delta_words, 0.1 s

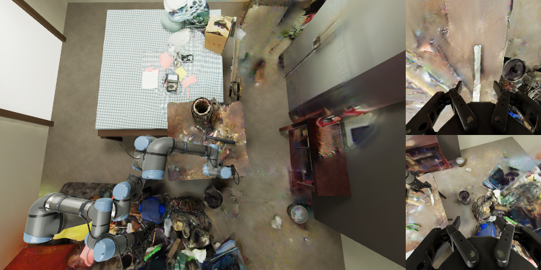R -278 959 -435, 45 87 -19, -36 -2 -93, 87. L 152 1344 -96, -1 100 0, 8 0 -100, 79. Camera 1391, 0 99 15, 100 0 0

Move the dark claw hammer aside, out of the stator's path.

L right 1 up 17 tipaway 0 close 1
